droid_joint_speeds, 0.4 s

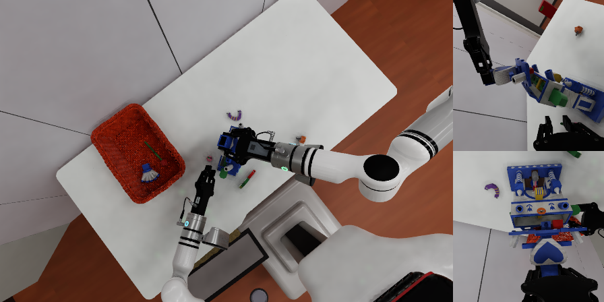R joints 63 88 40 114 20 -62 75, 441 35 265, 69 47 -55, -55 83 2, 30. L joints -3 -113 -101 -73 -92 63 -25, 414 120 126, 57 -75 -33, -51 -1 -86, 26. Camera 381 80 825, 8 -6 -100, -61 -79 0

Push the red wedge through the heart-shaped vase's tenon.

[-0.02, 0.05, -0.05, -0.10, -0.05, 0.07, -0.04, 1.00, 0.00, 0.00, 0.01, -0.01, -0.01, -0.01, 0.00, 0.55]
